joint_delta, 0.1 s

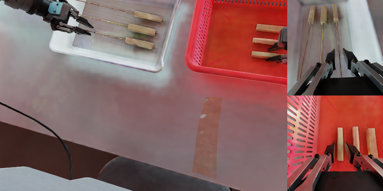R joints 5 38 -71 63 33 10 -57, 477 -251 20, -2 53 -85, 100 4 0, 28. L joints 13 -31 40 -69 -22 -7 67, 454 285 53, -1 -56 -83, -100 2 0, 19. Camera 184 -164 845, 13 27 -95, 24 -94 -24

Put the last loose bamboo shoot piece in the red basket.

R510489502516501491492508 L498504496509480483515507
